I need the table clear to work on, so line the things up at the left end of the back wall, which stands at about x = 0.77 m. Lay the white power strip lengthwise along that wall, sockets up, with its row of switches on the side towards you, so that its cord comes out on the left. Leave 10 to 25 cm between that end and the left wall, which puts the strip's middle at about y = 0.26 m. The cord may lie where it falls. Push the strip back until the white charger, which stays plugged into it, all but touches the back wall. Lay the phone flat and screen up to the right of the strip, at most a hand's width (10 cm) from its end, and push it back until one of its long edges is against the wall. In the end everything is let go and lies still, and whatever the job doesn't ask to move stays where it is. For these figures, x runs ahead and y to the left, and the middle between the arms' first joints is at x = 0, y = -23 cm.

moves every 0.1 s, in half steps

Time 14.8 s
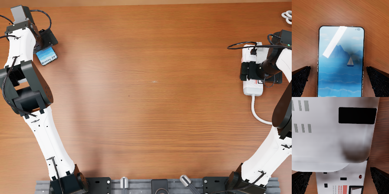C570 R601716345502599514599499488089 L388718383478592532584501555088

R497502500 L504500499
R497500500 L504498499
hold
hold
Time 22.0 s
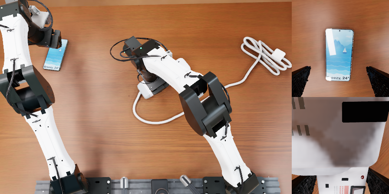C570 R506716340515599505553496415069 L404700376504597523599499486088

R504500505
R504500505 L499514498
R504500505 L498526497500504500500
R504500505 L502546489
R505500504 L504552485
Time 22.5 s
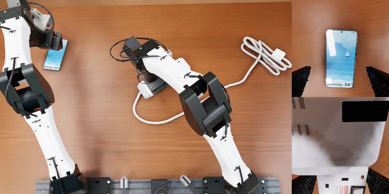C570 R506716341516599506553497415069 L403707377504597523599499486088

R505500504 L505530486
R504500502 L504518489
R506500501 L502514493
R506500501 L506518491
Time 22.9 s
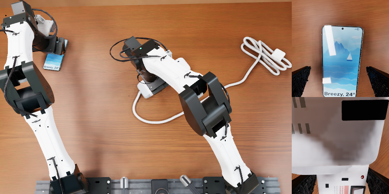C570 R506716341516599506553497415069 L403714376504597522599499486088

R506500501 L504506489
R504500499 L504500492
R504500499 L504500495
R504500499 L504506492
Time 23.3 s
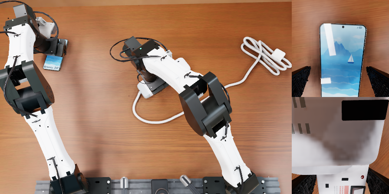C570 R506716341515599507553497415069 L403716376504597522599499486088

L506504491
L506504491
L505504494
L504506492
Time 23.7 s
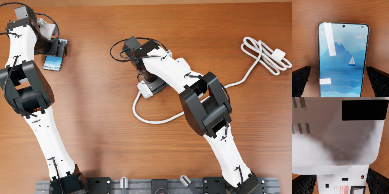C570 R506716341515599507553497415069 L403718376504597523599499486088

L506504491
L506500491
L506500488
L506500488
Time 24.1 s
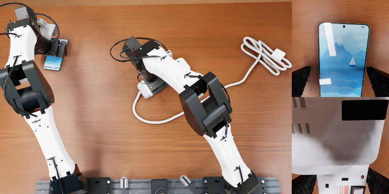C570 R506716341515599507553497415069 L403718376504597523599499486088

L506500488
L507500490
L506500491
L504500492
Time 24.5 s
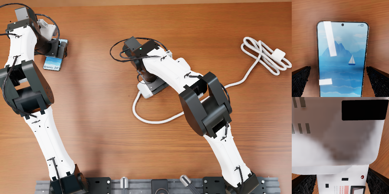C570 R506716341516599507553498415069 L403718376504597523599500485088

L504500495
L505500496
hold
hold
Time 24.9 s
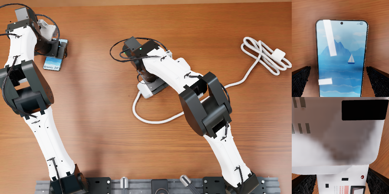C570 R506716341516599507553498415069 L403718375504597523599500484088

hold
hold
L503500500502498499460
L503500500502500499460
L503500500500500497460
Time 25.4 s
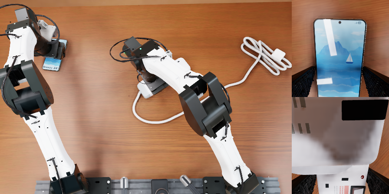C570 R506716341516599507553498415069 L403718375504597523599500484072

L502500503502500499460
L502500503502500499460
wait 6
L502476503
L504454502
L515438504503514500490
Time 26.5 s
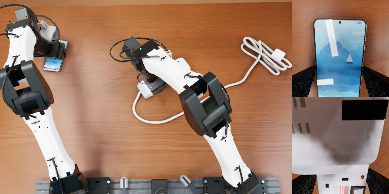C570 R506716341516599507553498415069 L405717373507598519599496485072

L521426512508528504490
L529428518513542508490
L535432523517552510490
L547434525517558510490
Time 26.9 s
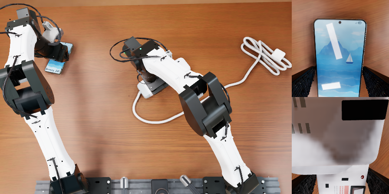C570 R506716341516599507553498415069 L410716370513598515595492470072

L551434521517560510490
L548434521519562508490
L546434521522562509490
L546436518520562507490
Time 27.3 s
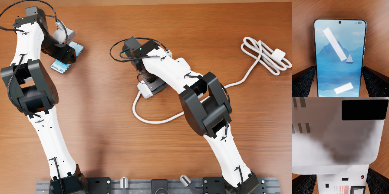C570 R506716341516599507553498415069 L417716370518598512585491449072

L548440514519562508490
L550444513518562507490
L551446514518562507490
L549444515519562506490
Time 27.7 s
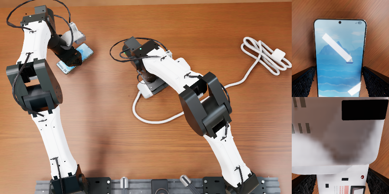C570 R506716341516599507553498415069 L427715367523597506566489425072

L548444521522562506490
L548446524522562506490
L548448524521562504490
L550454523521562504490
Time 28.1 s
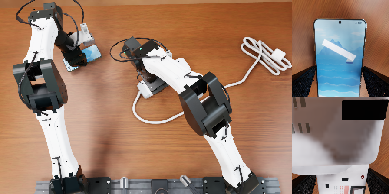C570 R506716341516599507553498415069 L433712367525597502546490412072

L548466521518562504490
L551484514515560504490
L549498515514560502490
L535504513510546503490
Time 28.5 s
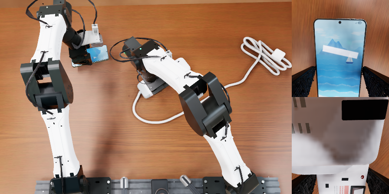C570 R506716341516599507553498415069 L442709367527596499518494402072

L521516514510534503490
L509520516511524504490
L507522512508518504490
L508524504502516503490
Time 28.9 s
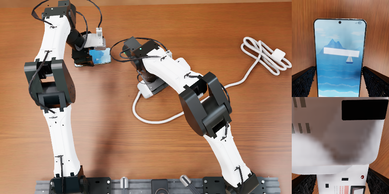C570 R506716341516599507553498415069 L444712367527596499509496400072

L508522507504512505490
L506526508504510505490
L506526505502510503490
L504524505502510503490
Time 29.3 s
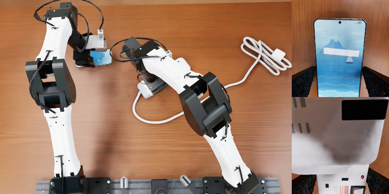C570 R506716341516599507553498415069 L444715367527596499508497400072

L504524505502508503490
L504520505502508503490
L504514505501508504490
L503508508502508503490
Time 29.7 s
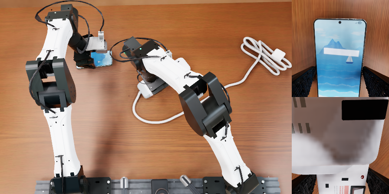C570 R506716341516599507553498415069 L444717367527596499507497400072

L503508508502508503490
L503506510504508505490
L503504510504508505490
L503504510502508503490
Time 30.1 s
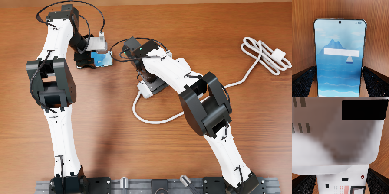C570 R506716341516599507553498415069 L445717368526596499506497400072

L500504507502506503490
L498504504
L497502500
hold
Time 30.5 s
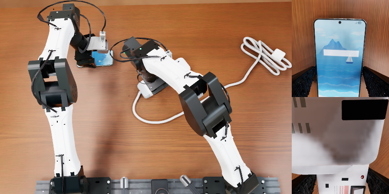C570 R506716341516599507553498415069 L445717368526597499503498400072

hold
hold
hold
R498500501500500500520 L497500500500498500518
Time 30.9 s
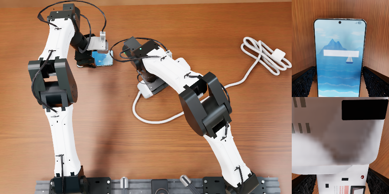C570 R506716341516598507553498415070 L445717368525597499503498400072

R498500501500500500520 L497502500500498500518
R498500501500500500517 L499502498500498500516
R488502497496502505500 L499502498
R486502495494502509500
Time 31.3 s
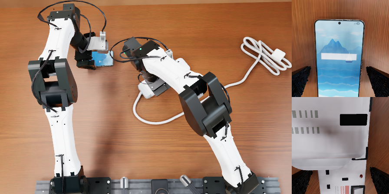C570 R508716342520598509553498415087 L445717368525597499503498400088

R486502495494502509500
R486476495496502508500 L498476497
R486450495498500507500 L498452497
R490412503500498507500 L499438498508484504500
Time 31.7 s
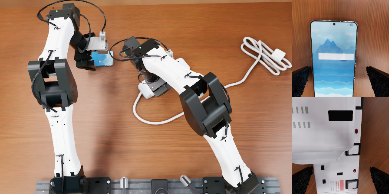C570 R508713339520598505553493415087 L445716367526597497504496400088

R490386507504498509500 L499434506519468506500
R517382500511480514500 L499442488525448506500
R546386488514462519500 L500438483529436505500
R585400466516444518500 L502444476530428500500
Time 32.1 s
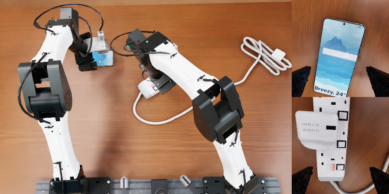C570 R513700337515598509560498420087 L445713366521596517526511404088

R606420458518434514500 L503458470526424495500
R615440446516426505500 L500470467524422489500
R615452443516424501500 L499474468525422486500
R611454444519424496500 L498472471528422481500
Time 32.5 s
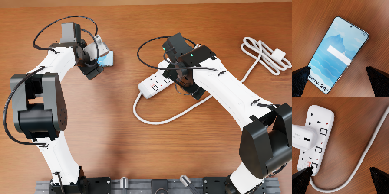C570 R533691329506598521581507442087 L445712362515591539559524423088

R609454445524424495500 L498470474530422477500
R607454446526426488500 L497470472529424473500
R609456445528430484500 L495472474531426469500
R601460448529436478500 L493474475533430465500
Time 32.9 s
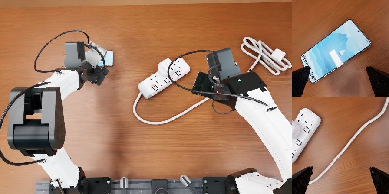C570 R554685320503594535595509469087 L446712359508580560584526453088

R595464453528440474500 L493478475534432462500
R571472464522450476500 L493482475533434457500
R552478473516458478500 L493486475533436455500
R522488486510470487500 L492496476530444457500
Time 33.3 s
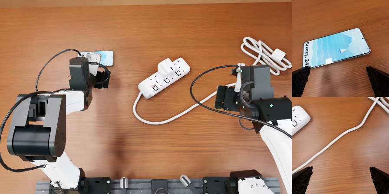C570 R567681314506589545599499488087 L447711356503564577598514484088

R505492494507478492500 L492506479527450459500
R494496499504486499500 L491526484515466474500
R494496499506490501500 L490550483501478484500
R496494501504494502500 L490538487497486492500
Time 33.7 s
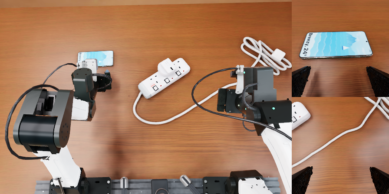C570 R568681314506589546600496494087 L447716354499557582600501500088

R496494501505494504500 L492512493499492498500
R496494501504496502500 L494496499502494499500
R496496501 L494492499
L494492499
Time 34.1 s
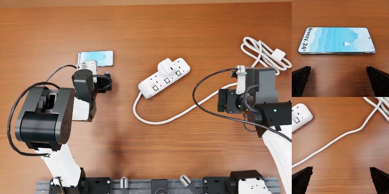C570 R567680314504588547600497495087 L447717354499558582600500502088

L494492499
L494492499
L497492500
L498492501
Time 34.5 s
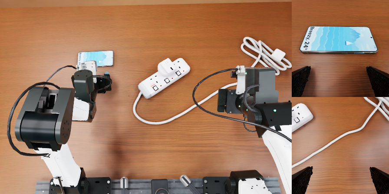C570 R567680314504588547600498496087 L446717354497558581600500503088

L500492503
L501492502
L502492503
L502492503
L502502509
L500512517
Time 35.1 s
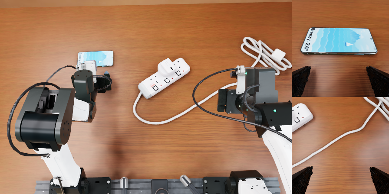C570 R567680314504588548600498496087 L446716354497557582600500504088

L499520526
L498530534
L497526542
L498520547
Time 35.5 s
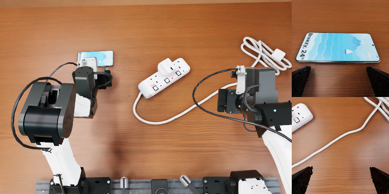C570 R567680314504588548600498496087 L446717359497555583600500504088

L497522550
L497522555
L496522558
L495522559
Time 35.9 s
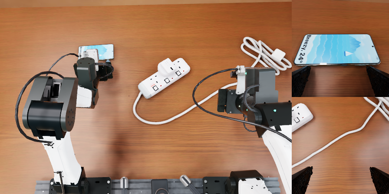C570 R567680314504588547600498496087 L447717368497555583600500504088

L493522558
L491522557496502501500
L489522558
L486524558
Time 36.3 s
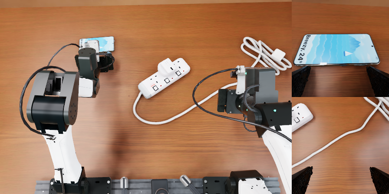C570 R567680314504588547600498496087 L447717377497555583600500504088

L486522558496504501500
L487522560496504501500
L489522558496506501500
L489524558496506501500
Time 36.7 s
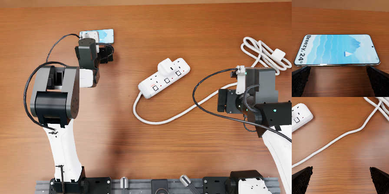C570 R567680314504588548600498496087 L446717386496555583600500504088

L489524556496506501500
L489526556496506501500
L489526556496506501500
L488526554496504501500
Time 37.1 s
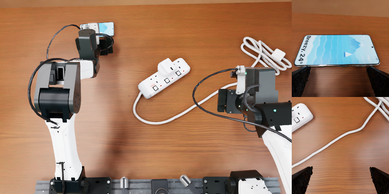C570 R567680314504588548600498496087 L446717395497555583600500504088

L489526551496504501500
L489526551496504501500
L489526548496506501500
L488528544496506501500
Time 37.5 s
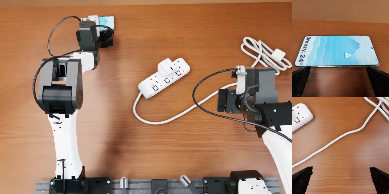C570 R567680314504588548600498496087 L446716403497555583600500503088

L487528532496506501500
L488530527496504501500
L488530524496504501500
L488530524496504501500
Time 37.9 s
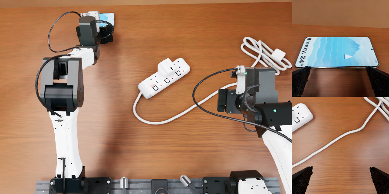C570 R567680314504588548600498496087 L446716407497555583600500503088

L488532517496504501500
L486528518494504499500
L487522522493504500500
L487522520496504501500
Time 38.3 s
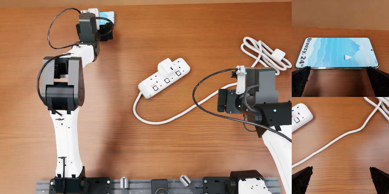C570 R567680314504588548600498496087 L446715410498556583600500503088

L487524512
L489532506496504501500
L488532504496504501500
L488532504496504501500
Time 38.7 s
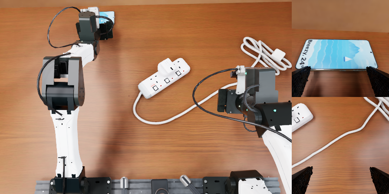C570 R567680314504588548600498496087 L445715411498555583600500503088

L488532504496504501500
L490528503
L492528499
L494526495494502502500
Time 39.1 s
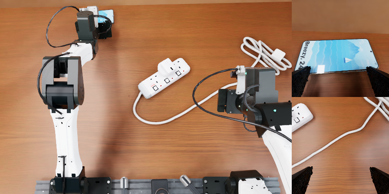C570 R567680314504588548600498496087 L445715412500555584600499501088

L496526491494500502500
L496526491494500502500
L496526491494498502500
L496526491494498502500
L498524491494500502500
L498524491
L498524491
L498522491
L498524491
L498522491
L498522491
L498524491
L498522491
L498522491
L498504491
L498486491
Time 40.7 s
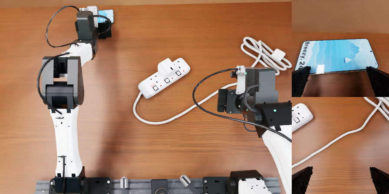C570 R567680314504588548600498496087 L445715412500555584600500500088

L498464494
L498446494
L499428496
L498406501505496496500
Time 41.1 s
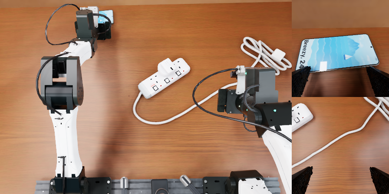C570 R567680314504588548600498496087 L444716410500560580600503498088

L501400492510490493500
L501396482515484494500
L502420479517482492500
L506426491521484494500
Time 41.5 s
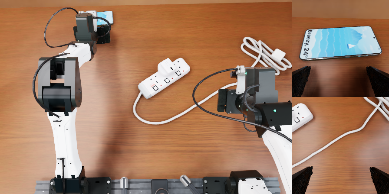C570 R567680314504588548600498496087 L443717405496563577600502503088

L510428500519488496500
L510440503518490497500
L509450506516492498500
L510458507513494498500
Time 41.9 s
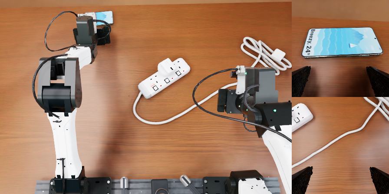C570 R567680314504588548600498496087 L442717404495561579600501506088

L510462507512494499500
L510468507510496497500
L510474507509496498500
L512480506509496498500
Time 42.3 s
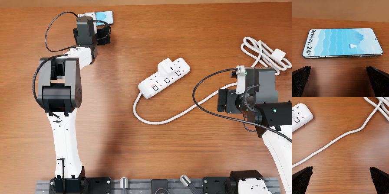C570 R567680314504588548600498496087 L442717405494560580600501506088

L514486505509496498500
L512492503508496497500
L513492500505496496500
L512490499
